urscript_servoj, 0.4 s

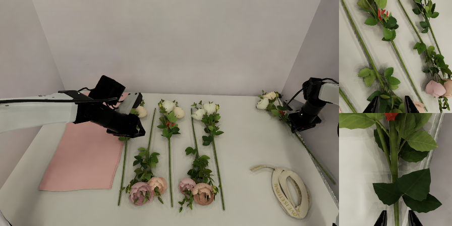R joints -13 136 110 -51 2 -26, 500 -518 28, 20 -10 -97, 21 -97 14, 27. L joints -34 98 71 -26 15 -18, 350 116 154, 33 -55 -77, -44 -81 38, 31. Camera -156 16 691, 75 0 -66, 1 -100 1
servoj([-0.2260, 2.3795, 1.9236, -0.8826, 0.0389, -0.4504]) # right
rq_move(182) # right
servoj([-0.5941, 1.7150, 1.2463, -0.4472, 0.2661, -0.3094]) # left
rq_move(169) # left

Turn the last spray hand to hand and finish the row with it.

servoj([-0.2272, 2.4052, 1.9189, -0.8659, 0.0387, -0.4669]) # right
rq_move(255) # right
rq_move(167) # left
